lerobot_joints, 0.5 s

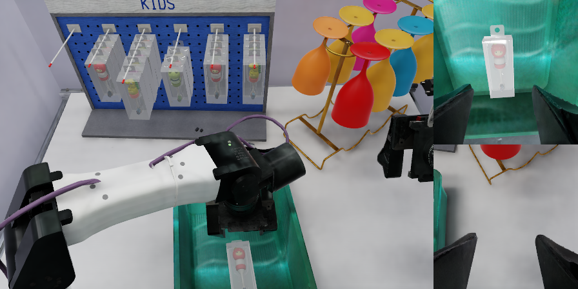R joints -4 49 61 -45 -8 -4, 257 -298 275, 84 8 -53, 9 -100 -1, 65. L joints -61 106 94 -67 -16 -65, 187 -17 140, 33 -1 -94, 7 -100 4, 69. Camera -122 -4 751, 65 5 -76, 2 -100 -4
{"right_j1.pos": -3.6, "right_j2.pos": 49.3, "right_j3.pos": 60.9, "right_j4.pos": -44.8, "right_j5.pos": -7.6, "right_j6.pos": -3.6, "right_grip.pos": 73, "left_j1.pos": -61.5, "left_j2.pos": 105.9, "left_j3.pos": 93.6, "left_j4.pos": -66.9, "left_j5.pos": -16.5, "left_j6.pos": -65.0, "left_grip.pos": 76}

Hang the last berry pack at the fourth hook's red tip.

{"right_j1.pos": -3.6, "right_j2.pos": 49.3, "right_j3.pos": 60.9, "right_j4.pos": -44.8, "right_j5.pos": -7.6, "right_j6.pos": -3.6, "right_grip.pos": 73, "left_j1.pos": -62.4, "left_j2.pos": 108.9, "left_j3.pos": 86.6, "left_j4.pos": -63.0, "left_j5.pos": -12.6, "left_j6.pos": -68.9, "left_grip.pos": 76}
